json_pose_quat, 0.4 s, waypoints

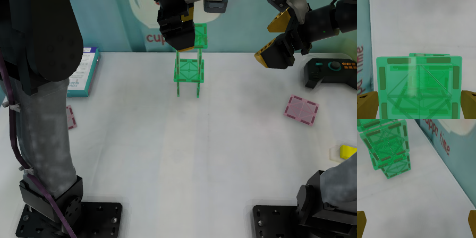R 350 -170 172, 32 69 -64, 91 -42 0, 93. L 364 -1 182, 4 -35 -93, -100 -1 -4, 74. Camera -91 3 548, 53 3 -85, 3 -100 -2
{"right": {"position": [0.350, -0.170, 0.172], "rotation": [0.227, -0.765, -0.486, -0.356], "gripper": 0.093}, "left": {"position": [0.364, -0.001, 0.182], "rotation": [0.112, 0.695, -0.696, 0.142], "gripper": 0.074}}

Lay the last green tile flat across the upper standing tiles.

{"right": {"position": [0.349, -0.170, 0.172]}, "left": {"position": [0.361, 0.000, 0.175], "rotation": [0.115, 0.696, -0.696, 0.131], "gripper": 0.033}}
